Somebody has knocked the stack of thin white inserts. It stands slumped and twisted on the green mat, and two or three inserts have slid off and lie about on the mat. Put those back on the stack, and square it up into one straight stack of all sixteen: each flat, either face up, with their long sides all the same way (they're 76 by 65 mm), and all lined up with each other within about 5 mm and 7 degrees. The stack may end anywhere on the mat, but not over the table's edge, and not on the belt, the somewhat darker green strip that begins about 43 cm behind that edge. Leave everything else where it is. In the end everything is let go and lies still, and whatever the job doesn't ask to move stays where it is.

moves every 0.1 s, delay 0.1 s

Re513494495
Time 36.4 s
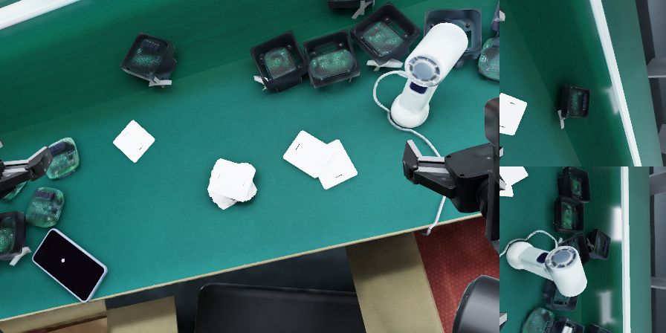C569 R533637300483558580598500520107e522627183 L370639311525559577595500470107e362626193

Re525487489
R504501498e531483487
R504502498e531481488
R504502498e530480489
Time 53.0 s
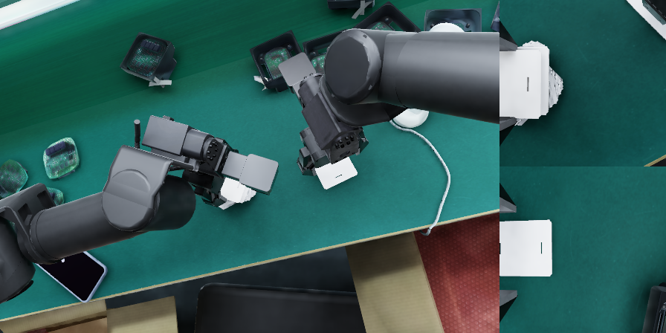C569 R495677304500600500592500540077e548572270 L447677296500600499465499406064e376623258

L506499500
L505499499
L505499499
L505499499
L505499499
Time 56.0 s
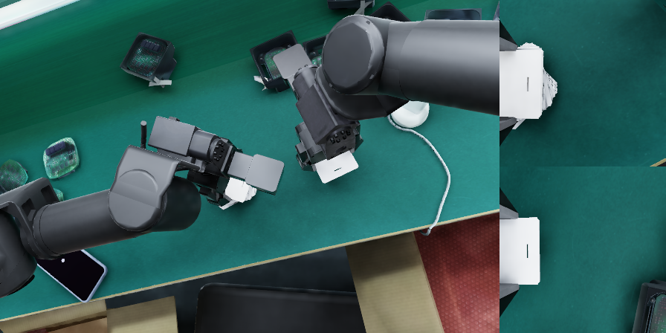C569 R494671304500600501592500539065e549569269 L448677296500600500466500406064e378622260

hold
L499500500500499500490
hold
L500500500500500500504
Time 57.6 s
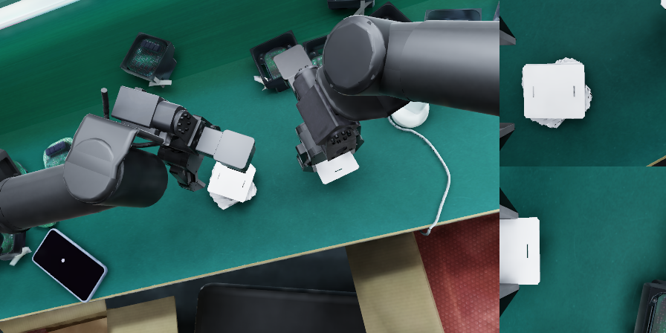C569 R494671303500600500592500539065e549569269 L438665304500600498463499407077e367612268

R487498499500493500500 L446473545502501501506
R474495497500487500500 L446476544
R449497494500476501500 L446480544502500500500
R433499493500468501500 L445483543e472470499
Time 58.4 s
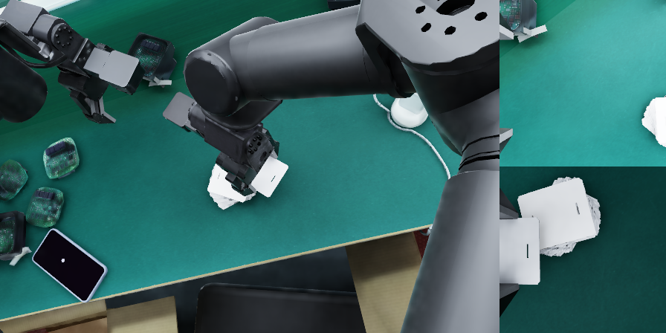C569 R463671299500600500556500583065e523569283 L404653331500600500458500409084e346592270

R467511497500485500500 L492503505
R482511497500492500500 L495501502
R495507500e496511498 L496500501e497493501
R498503499e501509498 L497500501e497493501
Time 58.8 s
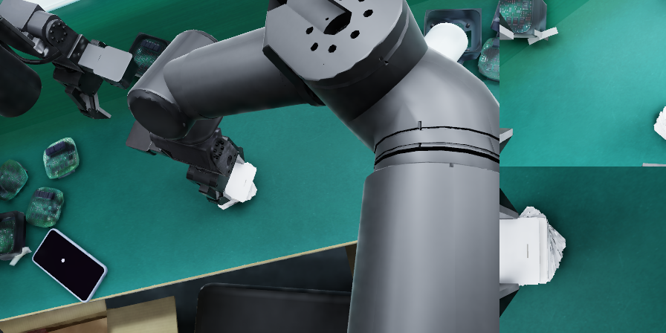C569 R448676297501600500534500594065e507572285 L400654334500600500459500409084e345591270

R497501500 L495499501
R499500502 L496499501
L497499500
hold
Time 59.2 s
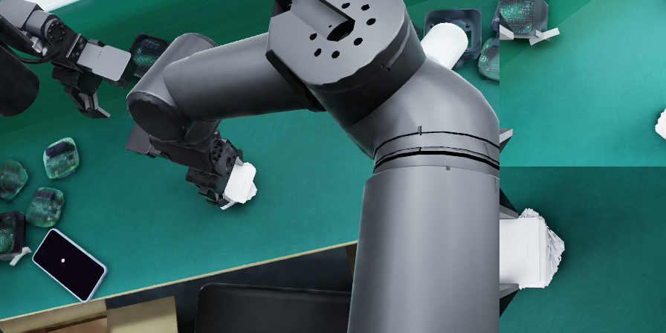C569 R448676296500600500534500594065e507574284 L399654335500600500460500409084e345590270

hold
hold
hold
hold
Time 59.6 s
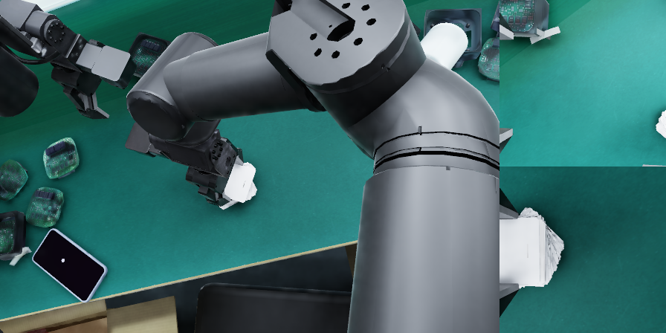C569 R448676297500600500534500594065e507574284 L399654335500600500460500408084e344590270

R500500500500500500540
R500499499500500500540
R501500499500493500531
R501501498500485500512e500501500
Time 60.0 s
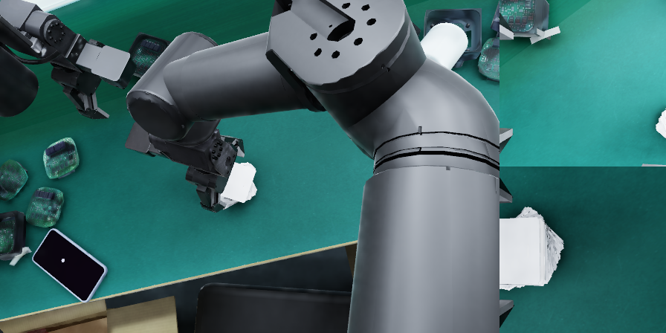C569 R448676297500600500533500595097e507574284 L399654335500600500460500408084e344589270

R502505498500478500500e499500500
R499509495499474500500
R501510495499481500500
R500507496500488500500
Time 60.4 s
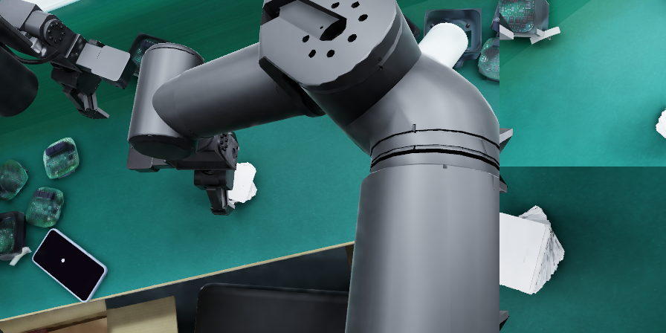C569 R448678297500600500507500600104e506573285 L399654335500600500460500408084e344589270

R501512499500495500500e501512498
R500518498e501521496
R499518495
R500514498
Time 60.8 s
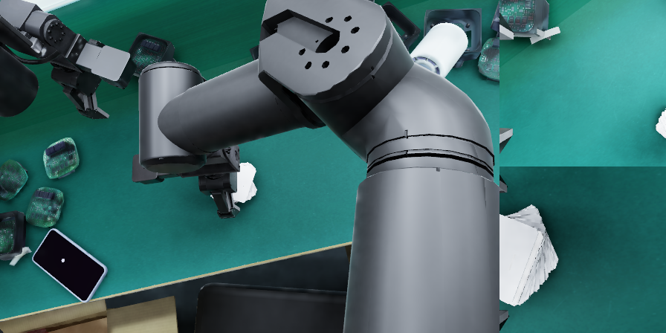C569 R448684296500600500496500600104e506576284 L399654335500600500460500408084e344589270

R500507500
R500504499e503511497
R499501499500499500480e505511497
R498500497499500501480
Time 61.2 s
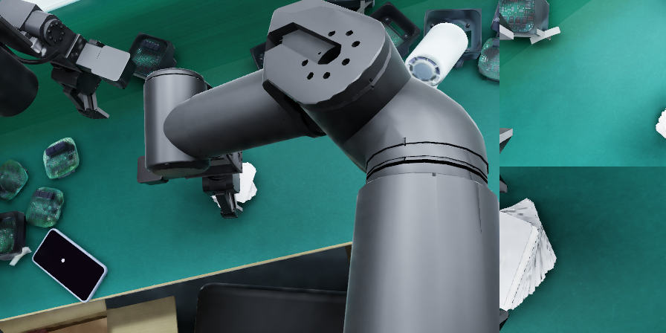C569 R448686297500600501496499600102e506580283 L399654335500600500460500408084e344589270

R499499497499500500481
R501498499500500500493
R502498500501494500500
R502499500500488500500e503497501
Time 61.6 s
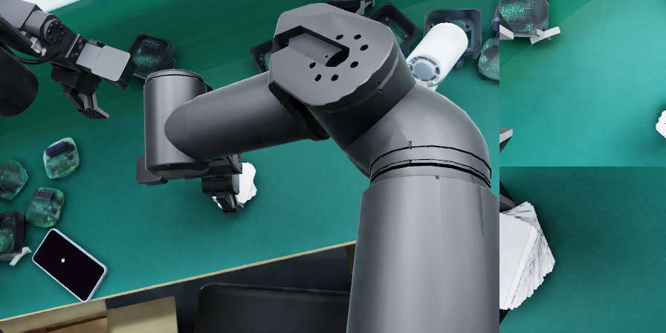C569 R448686296500600500495500600082e506580283 L399654335500600500460500408084e344589270

R502500500500483499500e502494502
R501500498500481499500
R501500498500478499500
R501500499500476500500
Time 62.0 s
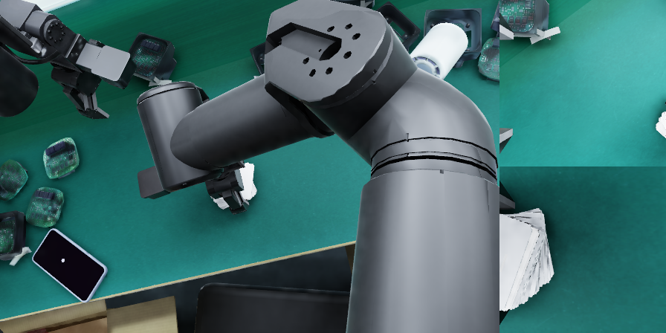C569 R448686296500600500471500596082e507577284 L399654335500600500460500408084e344589270

R502500500500476500500e503491502
R502500501500477499500e505496501
R500500498500482500500
R500500499500485500500
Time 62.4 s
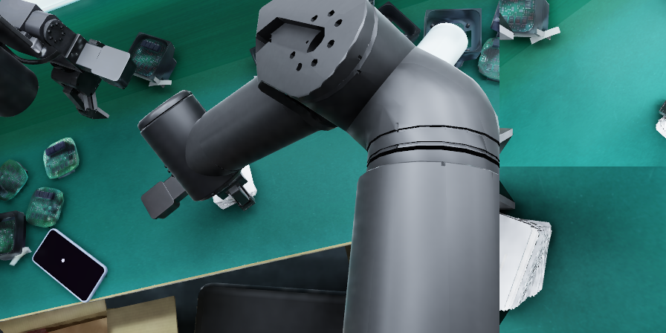C569 R448686297499600500442500581082e507573285 L399654335500600500460500408084e344589270

R499499499500491500500
R498500499500496500500e508510498
R497500499500506500500e512520495
R497501496499516501500
